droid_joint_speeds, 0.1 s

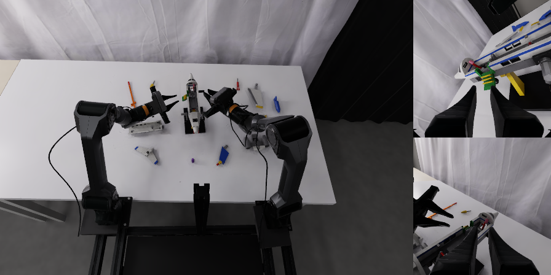R joints 13 111 -50 -29 -51 10, 433 -42 179, 72 68 -14, 69 -71 11, 15. L joints -6 126 -56 56 -68 18, 452 103 112, 59 -79 -15, -67 -38 -63, 19. Camera -191 -29 918, 49 -1 -87, 2 -100 2

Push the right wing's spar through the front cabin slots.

[0.04, 0.06, 0.19, 0.83, -0.03, -0.22, 0.82, 0.00, 0.00, 0.00, 0.00, 0.00, 0.00, 0.80]
